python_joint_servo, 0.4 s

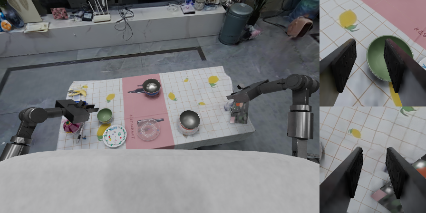R joints 124 -66 -87 -77 41 92 -35, 560 -405 165, 38 32 -87, 54 -84 -7, 27. L joints -85 -76 94 -107 -41 64 31, 510 388 108, 52 -48 -70, -60 -79 9, 32. Torso joints 14. Base. Camera 64 -1 883, 51 0 -86, 1 -100 0
right.servo_j([2.167, -1.159, -1.524, -1.346, 0.716, 1.605, -0.606])
right.gripper.move(0.027)
left.servo_j([-1.480, -1.325, 1.640, -1.875, -0.708, 1.110, 0.537])
left.gripper.move(0.032)
torso.move(0.014)
base.move(0.000, 0.000, 0.000)

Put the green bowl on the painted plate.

right.gripper.move(0.028)
left.servo_j([-1.481, -1.331, 1.646, -1.830, -0.708, 1.074, 0.571])
base.move(0.000, 0.000, 0.001)
